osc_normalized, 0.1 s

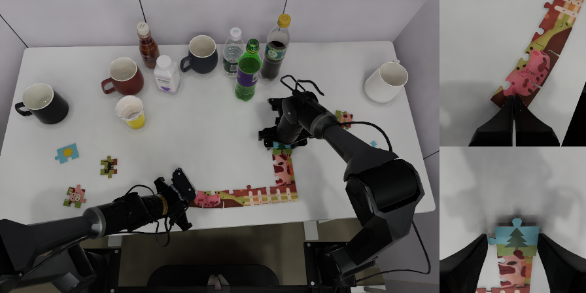R 310 -195 21, -3 1 -100, 3 -100 -1, 62. L 159 64 14, 26 -45 -85, -85 -53 1, 0. Camera -3 -2 848, 35 -3 -94, -2 -100 2

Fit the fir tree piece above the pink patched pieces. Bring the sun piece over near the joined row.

[-0.001, -0.001, -0.002, 0.000, 0.000, 0.000, -0.02, 0.000, 0.000, 0.000, 0.000, 0.000, 0.000, 1.00]
